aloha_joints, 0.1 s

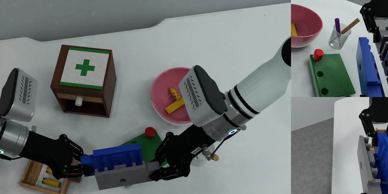R joints 33 94 -113 -70 98 79 -64, 250 -47 157, -23 71 -67, 94 -1 -34, 18. L joints -44 -99 105 36 84 88 -94, 290 84 133, -25 -70 -67, -94 1 35, 19. Camera 96 1 806, 42 -8 -90, -18 -98 0
[-0.761, -1.732, 1.827, 0.625, 1.463, 1.530, -1.640, 0.30, 0.584, 1.648, -1.979, -1.226, 1.709, 1.381, -1.118, 0.29]

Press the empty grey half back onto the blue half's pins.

[-0.765, -1.732, 1.825, 0.621, 1.460, 1.533, -1.639, 0.00, 0.595, 1.661, -1.973, -1.174, 1.719, 1.385, -1.149, 0.00]
